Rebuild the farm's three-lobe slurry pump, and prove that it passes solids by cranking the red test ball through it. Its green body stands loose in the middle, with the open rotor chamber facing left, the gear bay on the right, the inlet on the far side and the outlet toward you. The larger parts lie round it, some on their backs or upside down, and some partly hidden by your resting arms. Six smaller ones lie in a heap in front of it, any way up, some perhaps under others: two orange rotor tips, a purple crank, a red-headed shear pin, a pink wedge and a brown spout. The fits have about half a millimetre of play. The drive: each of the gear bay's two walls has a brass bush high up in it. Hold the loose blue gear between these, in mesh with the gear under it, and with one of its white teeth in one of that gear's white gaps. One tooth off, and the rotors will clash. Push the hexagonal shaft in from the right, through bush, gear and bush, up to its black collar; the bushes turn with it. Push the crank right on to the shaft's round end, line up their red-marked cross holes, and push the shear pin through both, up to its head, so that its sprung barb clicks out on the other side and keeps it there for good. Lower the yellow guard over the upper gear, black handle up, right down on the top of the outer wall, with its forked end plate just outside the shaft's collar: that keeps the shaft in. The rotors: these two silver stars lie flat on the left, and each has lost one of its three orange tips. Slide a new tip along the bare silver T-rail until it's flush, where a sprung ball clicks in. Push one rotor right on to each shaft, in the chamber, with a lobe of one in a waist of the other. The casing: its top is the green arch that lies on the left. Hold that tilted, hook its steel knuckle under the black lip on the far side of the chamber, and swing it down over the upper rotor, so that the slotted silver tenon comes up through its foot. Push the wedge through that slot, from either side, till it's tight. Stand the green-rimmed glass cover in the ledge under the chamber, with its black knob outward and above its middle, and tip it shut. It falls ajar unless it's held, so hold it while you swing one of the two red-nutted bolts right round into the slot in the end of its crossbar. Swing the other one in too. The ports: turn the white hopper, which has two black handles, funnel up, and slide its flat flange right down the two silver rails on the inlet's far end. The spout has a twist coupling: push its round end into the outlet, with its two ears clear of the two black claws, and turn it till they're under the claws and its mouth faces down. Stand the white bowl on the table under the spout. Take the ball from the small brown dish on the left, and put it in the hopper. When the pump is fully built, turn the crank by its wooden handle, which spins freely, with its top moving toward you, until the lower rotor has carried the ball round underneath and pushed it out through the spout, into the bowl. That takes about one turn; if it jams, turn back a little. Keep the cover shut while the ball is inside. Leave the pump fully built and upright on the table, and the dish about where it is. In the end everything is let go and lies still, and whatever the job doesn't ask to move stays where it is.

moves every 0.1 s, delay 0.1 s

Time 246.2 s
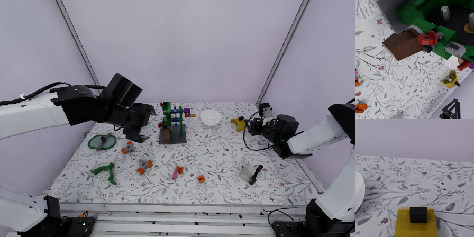C542 R593620378482525595598501518052 L473590337540577550529438573082

R499507512500502500500
R497513524
R497511524
R498506527502503500500
R496499525504503500500
R495499527504503500500
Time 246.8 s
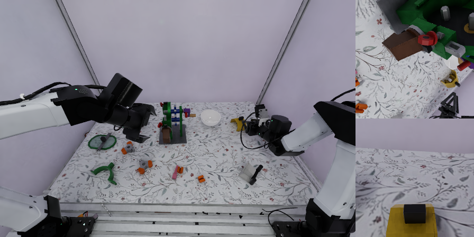C542 R593627384483528594598502518052 L473590337540577550529438573082

R494503523503503500500
R494502518502502501500
R495501516502502501500
R496498513502502501500
R495497512503502501500
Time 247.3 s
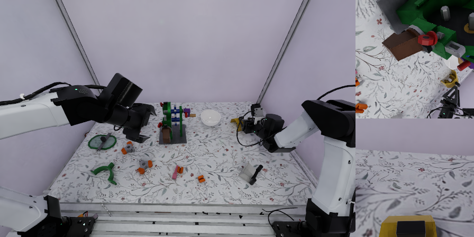C542 R592631390484527595599501517052 L473590337540577550529438573082

R495498512503502501500
R494499512
R494500513
R495497511
R495495509
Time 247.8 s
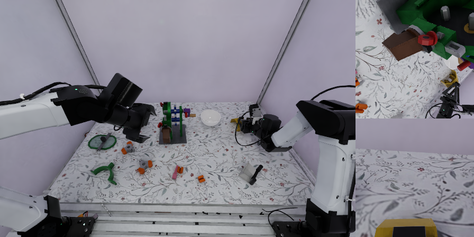C542 R592632393484526595599500516052 L473590337540577550529438573082

R495495506
R495495505
R495495505
R495495505
R496496505
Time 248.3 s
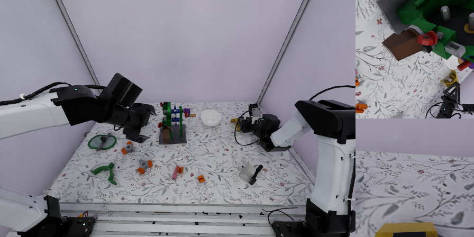C542 R591632394485526595599500516052 L473590337540577550529438573082

R498497503
R501499502
hold
hold
hold
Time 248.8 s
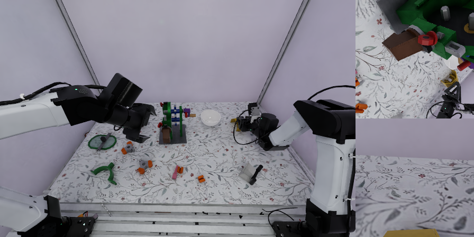C542 R591631395485525596599501515052 L473590337540577550529438573082

hold
R500500500499499500460
R500500500499499500460
R500500500499499500462
R500501499499499500477
R500501499499499500477
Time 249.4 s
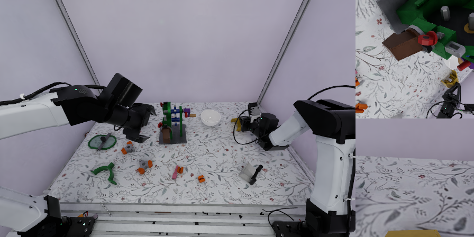C542 R591631395485525596599501515023 L473590337540577550529438573082

R500500499499499500477
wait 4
R499486499
R498472499
R486457496499501500490
R475444494500502500490
R460440491501503501490
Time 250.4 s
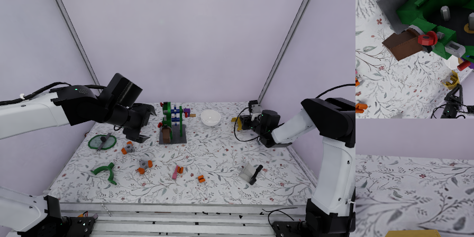C542 R590626394485528595599502515023 L473590337540577550529438573082

R450445487499505501490
R449453487498507501490
R453457488497510500490
R457458490498511500490
R458457490499512500490
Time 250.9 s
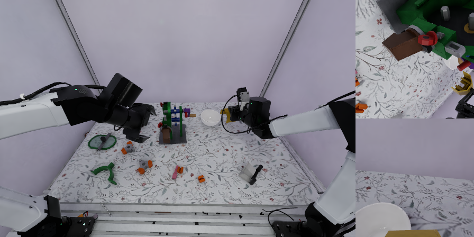C542 R566607389482529594598502518023 L473590337540577550529438573082

R458457491500512500490
R457457491501512500490
R457456491502511500490
R457457492502511500490
R456461492502511499490
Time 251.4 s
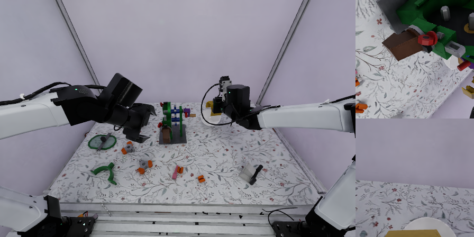C542 R540589386486529595599503514023 L473590337540577550529438573082

R455467494501511498490
R453477494500511497490
R453482493499510496490
R458489493499510496490
R463492494500509497490
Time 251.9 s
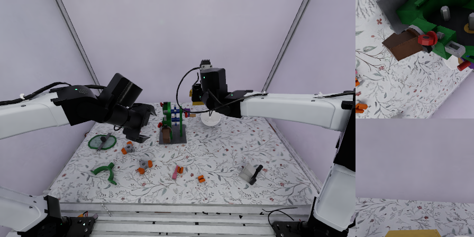C542 R519574383489525596599503511023 L473590337540577550529438573082

R468496495500509497490
R470505496500508497490
R472510496499507497490
R476514496499506497490
R480514497499506498490
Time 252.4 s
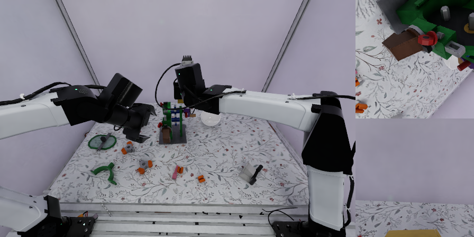C542 R503571381491525596600502508023 L473590337540577550529438573082

R489511498500506498490
R495512499501506499490
R499513499501506499490
R500514499502505500490
R499515499502505500490
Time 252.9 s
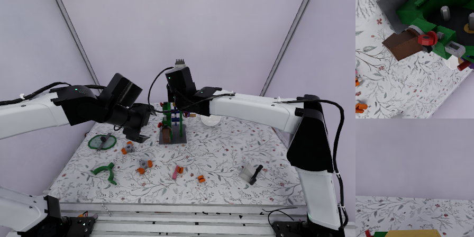C542 R499573381493527596600500507023 L473590337540577550529438573082

R499517499502504500490
R499517499502504500490
R499518499502504500490
R499517499502504500490
R499514499502504501490
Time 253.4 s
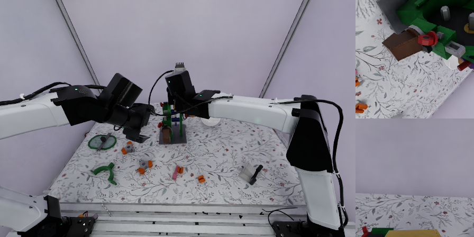C542 R499577381494527596600500507023 L473590337540577550529438573082

R499512499502504501490
R499510499502504501490
R499509499502504501490
R499510499502504500490
R499509499502504500490
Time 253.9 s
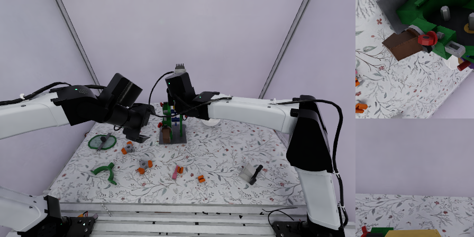C542 R499578381494526596600500506023 L473590337540577550529438573082

R499507500
R500502500
R502498501
R502496501
R501497500
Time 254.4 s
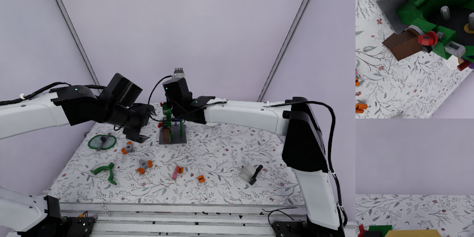C542 R499580381498525597600500502023 L473590337540577550529438573082

R501498500
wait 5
R500501499
R500504499
R500506498499499500490
R499507498
R498505499
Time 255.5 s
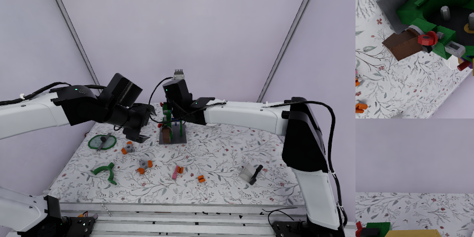C542 R499583380498526596600498502023 L473590337540577550529438573083

R498504499
R498503499
R498506499
R498509499
R498509499
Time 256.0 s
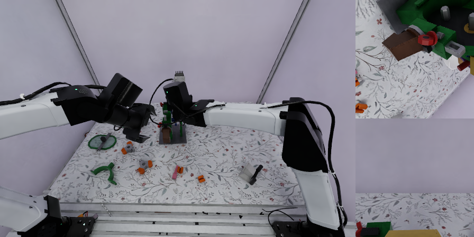C542 R499583380498525597600501502023 L473590337540577550529438573083

R498512499
R498515499498497499490
R498515499498497498490
R498515500497496498490
R497515500497496497490
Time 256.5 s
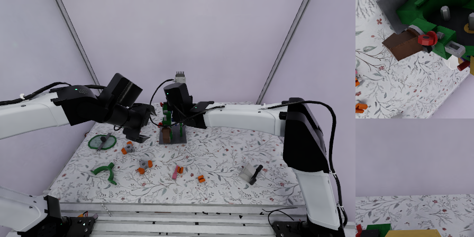C542 R499583380499522597600503501023 L473590337540577550529438573083

R497515500497496497490
R497515500496496497490
R497515500496496497490
R498515500496497496490
R497515500496497496490
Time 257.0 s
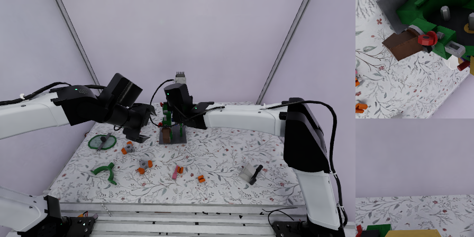C542 R499583380498522598600503501024 L473590337540577550529438573083

R497514500497497496490
R499508500498499497490
hold
R500497500
R500497500
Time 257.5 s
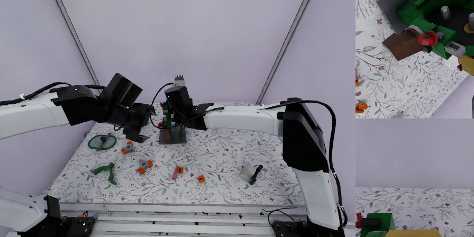C542 R498588380495526596600500505024 L473590337540577550529438573083

R500496500
R500496500
R501494500
R501493500
R501493500
R501493500
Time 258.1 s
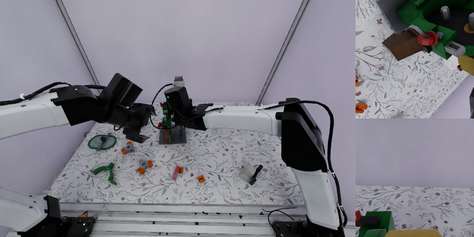C542 R498589380495527596600500505024 L473590337540577550529438573083

R501493500
R501497500
R501500500
R501504500
R501507500
R501507500
R501510500
R501513501
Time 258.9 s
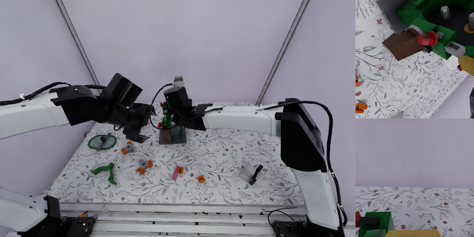C542 R498589380496526596600499504024 L473590337540577550529438573083

R500514501
R500513501
R500511501
R501509501
R501508501
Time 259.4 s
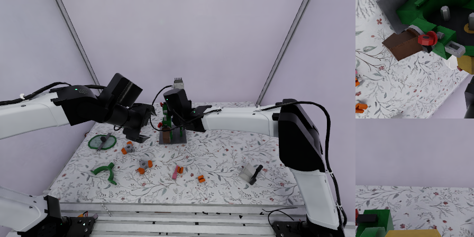C542 R498590380497526597600499504024 L473590337540577550529438573083

R501507501
R501506501
R500504501
R500502501
R500502501
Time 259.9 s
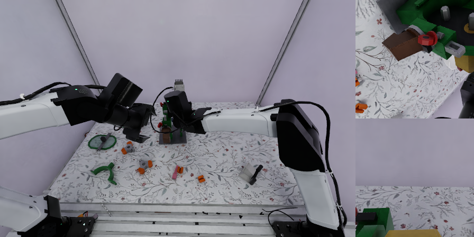C542 R498592380497525597600500503024 L473590337540577550529438573083

R500502501
R500502501
R500502501
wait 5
R500501500500500500526
R500499500500500500526
R500499500500500500524
hold
R500498500
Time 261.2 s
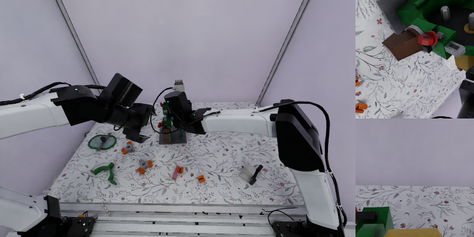C542 R498592380497525597600500503048 L473590337540577550529438573083

R500497500
R500497500
R500497500
R500498500
R500498500
R500498500
R500498500
R500498500
R500498500
R500498500
R501490491 L505507496505506503474
R501483481 L510513492510511505474
R507476472499500500500 L514519489515517508483
R511468463498500499500 L515519488518519509500
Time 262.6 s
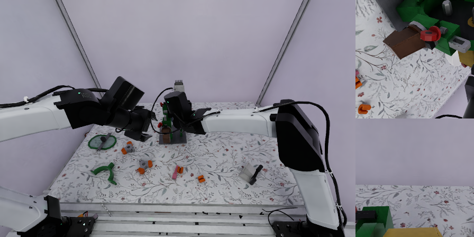C542 R498593379496526596600499504048 L475596334541577548538437568057

R527465466496499499500 L514510493520518507500
R541467475495500499500 L513503497521516505500
R549476484494500499500 L511499499519514503500
R549484488492499498500 L510500499519514503500
R551491492491498497500 L510501497518514504500
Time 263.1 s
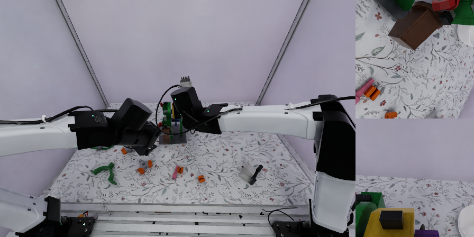C542 R507585369495531595600496507048 L480602330545573551555432549057

R548495491490497496500 L510501496518513504500
R547494489490496497500 L511501496518514504500
R546492488490495497500 L511502496518514504500
R545494487490495496500 L510503497517513504500
R546495487490495495500 L511504496517513504500
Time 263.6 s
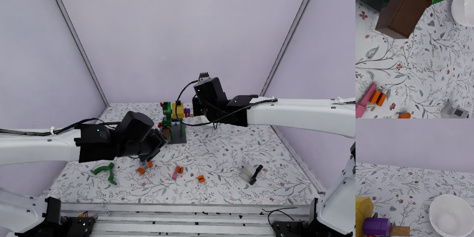C542 R527583368494542590599494509048 L484607326550568553567430525057

R546496487490494495500 L512505496517513505500
R544498487489494494500 L511507496517513505500
R531499488492495495500 L513511495518515506500
R516500490495496497500 L514516494519517508500
R505503490496496497500 L516519492521519509500
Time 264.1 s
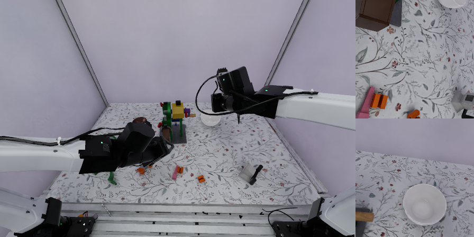C542 R541581367494550586599491512048 L488610323556563554573432504057

R501504491497497498500 L518518491522520509500
R502500493498498498500 L518517491523520508500
R502499494 L519515491523520507500
R502498494 L519514491523520507500
R502496495 L519513491523521507500
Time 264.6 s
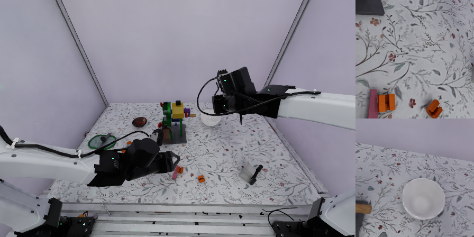C542 R542583366494553585598490514048 L493620319562559552577444471057

R501496497 L520512490523521506500
R499497498 L519513489522522506500
L520513486521523506500
R498501500 L520514485521523506500
R498501500 L521513484521524506500
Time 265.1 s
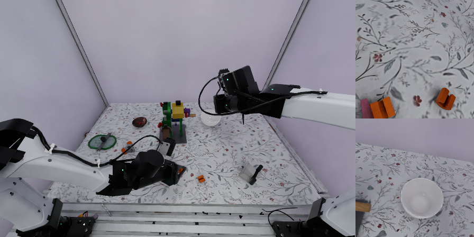C542 R542582365493553585598490514048 L499627315568555549572462442057

R498501500 L521514483521524506500
L515508487516518504500
L514506488515517503500
L513504488513516502500
L513506488513515502500
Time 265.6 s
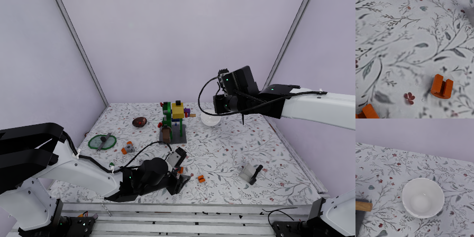C542 R542582365493553585598490515048 L505633311574552543559483421057

L510505490509512502500
L510503491509511501500
L510500492508510500500
L511500492508510500500
L512502491507510500500
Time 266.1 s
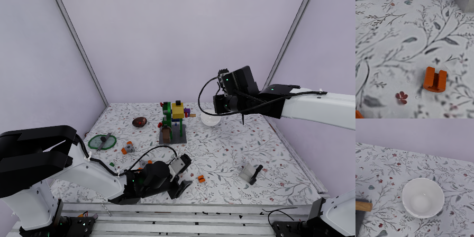C542 R542582365493553585598490515048 L506637309575553540550493414057

L513500492507510499500
L513499493507510499500
L512495494506508498500
L512492496504506497500
L511490497503505496500
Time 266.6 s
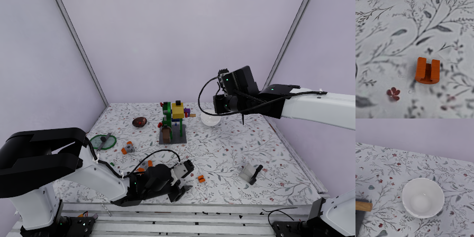C542 R542582365493553585598490515048 L507640307575554537544500410057

L510490497502504495500
L509492497501503496500
L508492497501503496500
L507494498501502497500
L505495498501502497500
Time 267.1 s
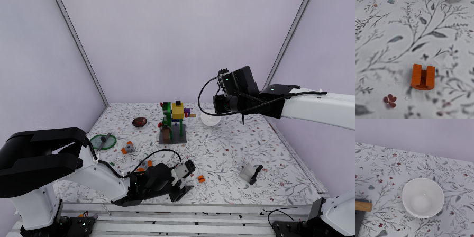C542 R542582365493553585598490515048 L509639307577552536542500409057

L503498499
hold
hold
hold
hold
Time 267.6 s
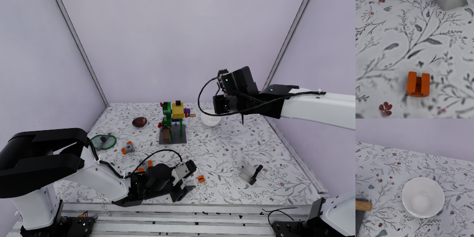C542 R542582365493553585598489515048 L510638307579550535541500409057

L509506504501503502500
L516511507502506502500
L521513510503508502500
L517514509502506502500
L512511510502504502500
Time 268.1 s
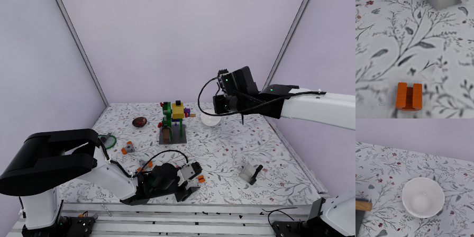C542 R542582365493553585598489515048 L516642307581551531534502406057

L510507509
L507505508
L505506508
L503507509
L504507509
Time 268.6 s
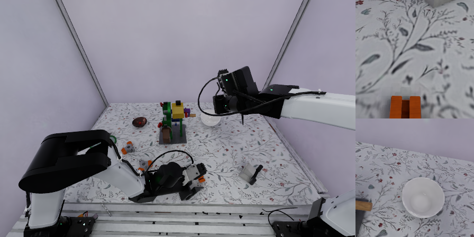C542 R542582365493553585598489515048 L520644308581551529531504405057

L504506510
L504505509
L502502509
L501500508
L499499507
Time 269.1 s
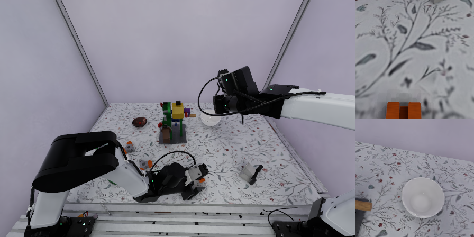C542 R542582365493553585598489515048 L521647309581551529531504405057

L499499507
L499499507
L499499507
L499499506
L499500504
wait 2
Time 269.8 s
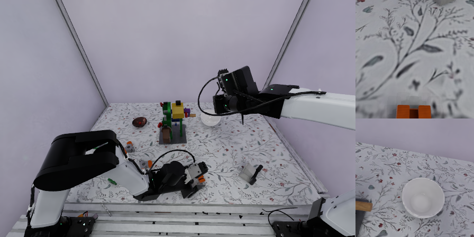C542 R542582365493553585598489515048 L521646311581551530532504405057

hold
L500500500500501500460
L500501500500501500460
L500500500500500500460
L500500500500500500475
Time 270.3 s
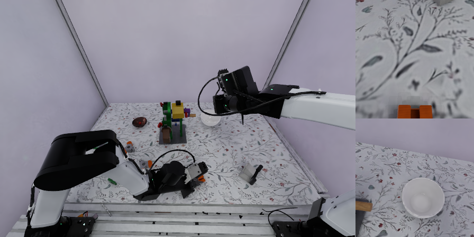C542 R542582365493553585598489515048 L521646311581551529532504405026

L500500500500500500476
L500500500500500500476
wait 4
L499485500
L498470500
L487464503504501507490
L477457507508503512490
L467463510511505517490
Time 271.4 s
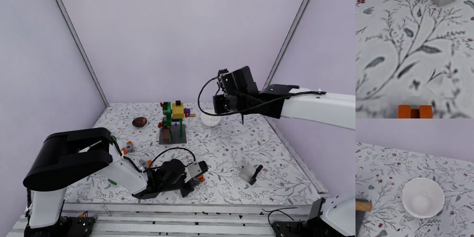C542 R542582365493553585598489515048 L520640311580553529530507405026

L458478511512506523490
L450496509511507528490
L446505506510509532490
L444504506509510532490
L444499506509511531490
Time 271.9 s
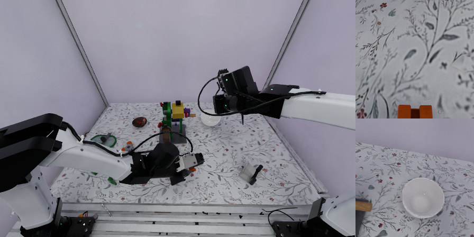C542 R542582365493553585598489515048 L507632317567567531518526405026

L446494507508513529490
L448490508507514528490
L448488508505515527490
L447489505503517528490
L445490502501519527490
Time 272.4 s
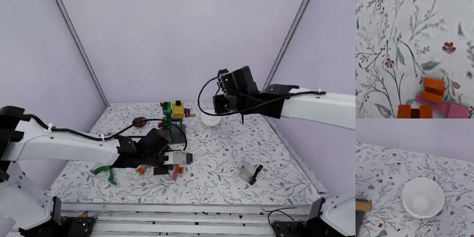C542 R542582365493553585598489515048 L492630322550581530498536407026

L444490500499520527490
L442490498496521526490
L442489497494522525490
L442489496492523524490
L442489495490524523490
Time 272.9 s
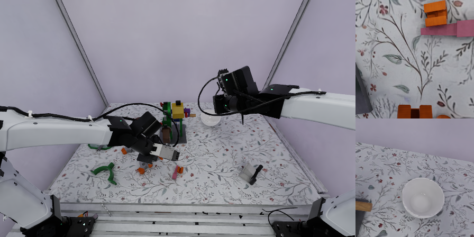C542 R542582365493553585598489515048 L474626329529593522467531411026

L444497495488525522490
L446506495485525521490
L460512489486520517490
L465520487484518515490
L471520486485517512490
